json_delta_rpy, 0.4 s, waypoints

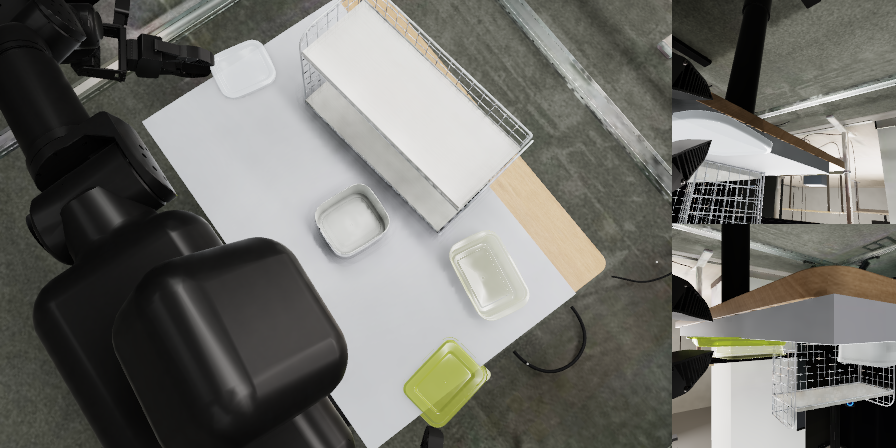R 181 -292 0, 74 67 -1, 1 0 100, 24. L 242 575 10, 78 -46 -42, 36 -21 91, 34. Camera 130 -51 1098, 12 17 -98, 81 -58 0

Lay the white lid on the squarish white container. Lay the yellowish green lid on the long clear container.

{"right": {"position": {"x": 17.9, "y": 15.7, "z": 3.0}, "rotation": {"roll": 0.0, "pitch": -0.3, "yaw": 0.0}, "grip": 0.00}, "left": {"position": {"x": 18.3, "y": -9.5, "z": 6.0}, "rotation": {"roll": -1.3, "pitch": -2.1, "yaw": 0.0}, "grip": 0.25}}
